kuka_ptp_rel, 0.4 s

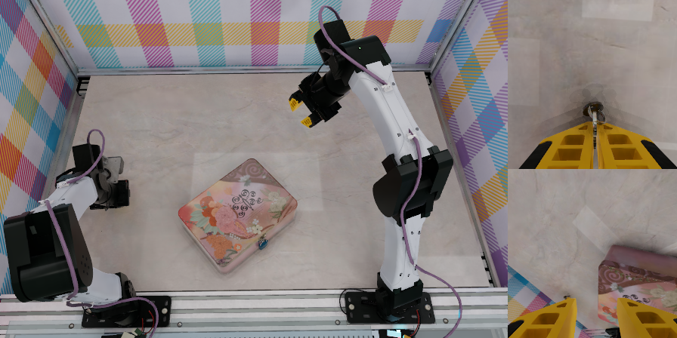R joints 20 117 129 -84 -21 70, 394 -106 233, 14 42 -90, -71 -59 -39, 29. L joints 14 84 41 -26 4 10, 287 366 22, 34 2 -94, 6 -100 0, 1. Camera -155 4 943, 49 0 -87, -1 -100 -1

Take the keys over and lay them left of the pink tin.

R: PTP_REL {A1 0.12, A2 -0.33, A3 -0.23, A4 0.52, A5 0.23, A6 0.19}
R: GRIP(30.3)
L: PTP_REL {A1 -0.18, A2 0.02, A3 0.05, A4 -0.09, A5 -0.24, A6 -0.35}
L: GRIP(26.3)
